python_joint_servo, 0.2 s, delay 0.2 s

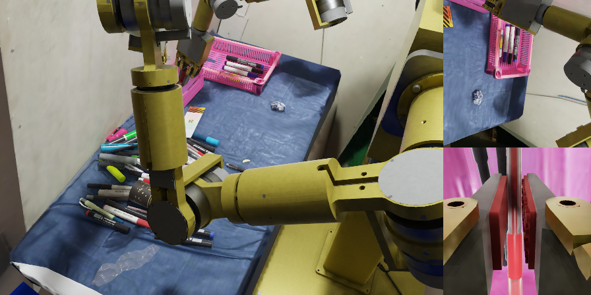R joints -32 106 -148 41 28 -77 -31, 671 -135 55, 31 4 -95, -94 18 -30, 8. L joints -150 -83 113 -106 -64 99 -78, 530 135 409, 28 -74 -61, 11 -61 79, 82. Camera 119 747 865, 29 -61 -74, -91 -43 0
right.servo_j([-0.550, 1.853, -2.575, 0.720, 0.484, -1.338, -0.539])
right.gripper.move(0.008)
left.servo_j([-2.620, -1.445, 1.976, -1.841, -1.126, 1.732, -1.365])
left.gripper.move(0.082)

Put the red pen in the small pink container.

right.servo_j([-0.549, 1.878, -2.576, 0.641, 0.480, -1.289, -0.560])
right.gripper.move(0.005)
left.gripper.move(0.083)
